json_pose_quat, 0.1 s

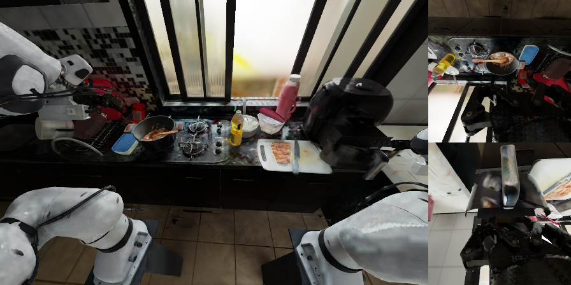R 386 -728 227, 72 -3 -70, 4 100 0, 76. L 353 445 414, 51 -1 -86, -3 100 -3, 87. Camera -107 -5 717, 70 7 -71, 6 -100 -4
{"right": {"position": [0.386, -0.728, 0.227], "rotation": [0.390, 0.019, 0.920, -0.008], "gripper": 0.076}, "left": {"position": [0.353, 0.445, 0.414], "rotation": [0.263, -0.018, 0.964, -0.011], "gripper": 0.087}}

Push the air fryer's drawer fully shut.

{"right": {"position": [0.369, -0.724, 0.219], "rotation": [0.376, 0.010, 0.927, -0.005]}}
